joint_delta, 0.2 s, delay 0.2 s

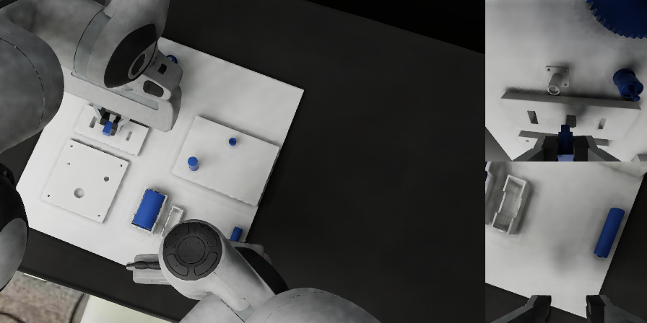R joints 4 19 31 -151 -30 163 93, 304 15 52, -5 -1 -100, 26 -97 0, 27. L joints 0 39 -4 -107 9 110 38, 501 235 45, -56 14 -82, -9 -99 -11, 11. Camera 268 -56 1109, 21 6 -98, 28 -96 0

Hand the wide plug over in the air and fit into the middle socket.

R500500500500500500500501 L498507501502500505503490
